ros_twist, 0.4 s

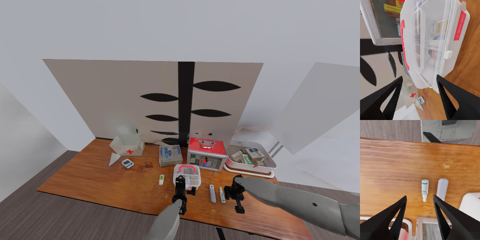R 413 -294 123, -4 0 -100, 8 100 -1, 59. L 500 54 164, 85 -5 -53, -53 2 -85, 75. Base. Camera 151 59 975, 81 0 -58, 1 -100 0

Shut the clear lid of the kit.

right_twist: {linear: {x: 0.000, y: 0.000, z: 0.000}, angular: {x: 0.00, y: 0.00, z: 0.00}}
right_gripper: {position: 0.060}
left_twist: {linear: {x: -0.099, y: 0.017, z: 0.039}, angular: {x: 0.01, y: 0.01, z: 0.01}}
left_gripper: {position: 0.085}
cmd_vel: {linear: {x: 0.000, y: 0.000}, angular: {z: 0.000}}
